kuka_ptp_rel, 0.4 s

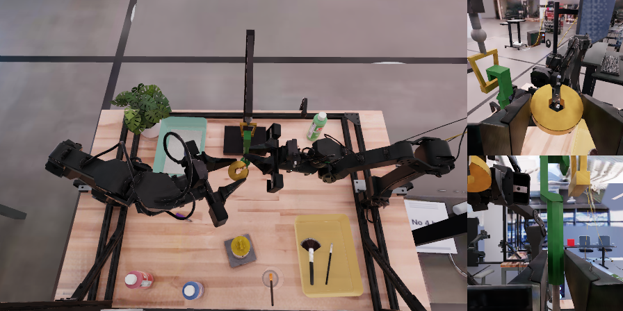R joints -2 84 45 58 -2 1, 16 -12 378, 2 94 34, 100 -2 1, 13. L joints -24 94 106 -30 -49 -12, -70 16 465, 42 -89 -19, -90 -43 -1, 44. Camera -296 12 1025, 43 2 -90, 1 -100 -1

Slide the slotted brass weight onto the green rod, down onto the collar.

R: PTP_REL {A1 -1.24, A2 -0.10, A3 -0.06, A4 -0.15, A5 -1.28, A6 0.25}
R: GRIP(0.0)
L: GRIP(30.7)
